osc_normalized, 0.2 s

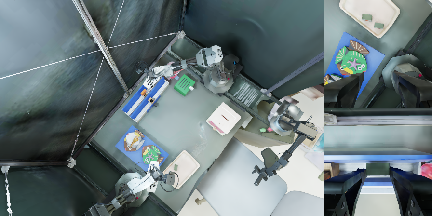R 322 -147 118, 18 1 -98, 0 -100 -1, 37. L -43 295 237, -1 -2 -100, -51 86 -1, 52. Camera -40 195 1511, 14 -17 -97, -78 -62 -1

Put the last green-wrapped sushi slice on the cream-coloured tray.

[-0.001, 0.001, 0.020, 0.008, -0.004, 0.000, 0.08, 0.004, -0.003, 0.004, 0.000, 0.000, 0.000, -0.72]
